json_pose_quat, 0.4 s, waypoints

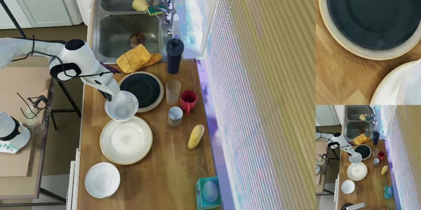R 540 34 181, 21 -14 -97, 76 -59 26, 7. Camera 715 -569 1207, 4 47 -88, 100 -8 0
{"arm": {"position": [0.540, 0.034, 0.181], "rotation": [0.113, 0.890, 0.438, 0.064], "gripper": 0.007}}

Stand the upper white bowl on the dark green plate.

{"arm": {"position": [0.618, 0.187, 0.164], "rotation": [0.131, 0.904, 0.402, 0.059], "gripper": 0.000}}
